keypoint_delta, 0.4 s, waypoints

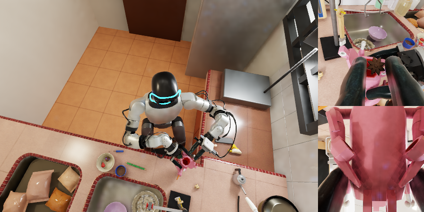R 135 882 95, 68 51 -53, 63 -3 77, 62. L 167 798 111, -66 37 -66, -75 -21 63, 21. Camera 1127, 0 90 43, 100 0 0

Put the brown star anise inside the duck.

R500499499526497532473499467 L487509487503505499496502505
